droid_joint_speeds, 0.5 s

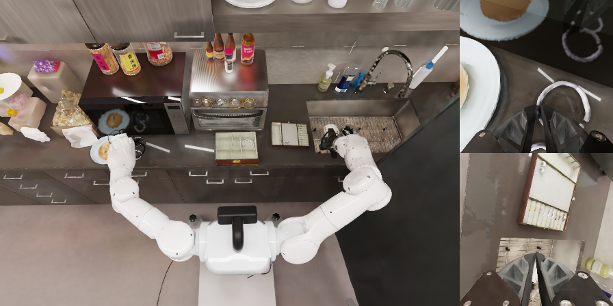R joints 57 -46 -104 -83 37 -24 13, 519 -464 133, 58 12 -81, 79 17 59, 0. L joints 4 -34 22 -41 -114 37 6, 585 582 29, 52 20 -83, 37 -93 1, 5. Camera -128 20 1253, 47 0 -88, -1 -100 -1

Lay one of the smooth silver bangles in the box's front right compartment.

[0.00, 0.00, 0.00, 0.00, 0.00, 0.00, 0.00, 1.00, -0.32, 0.41, -0.03, -1.00, 0.06, 0.06, 0.39, 1.00]
